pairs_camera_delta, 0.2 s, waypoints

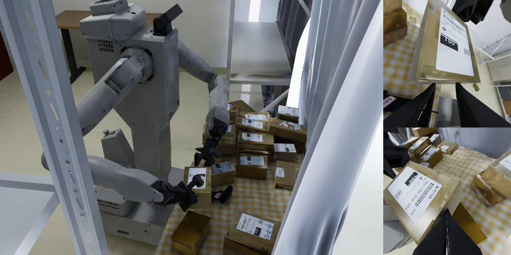R 14 286 1316, 55 23 80, 51 67 -54, 0. L 34 196 1471, -42 86 -28, -83 -49 -26, 38. Base. Camera 1225, 0 -83 -56

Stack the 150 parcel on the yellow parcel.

R: position x=-14 y=+22 z=-16 rotation rx=+0.0 ry=+2.2 rz=+1.9 | L: position x=+1 y=+22 z=-19 rotation rx=-0.4 ry=+3.7 rz=+2.4 grip=+1 | base forward=+0 left=+0 turn_left=+0.0
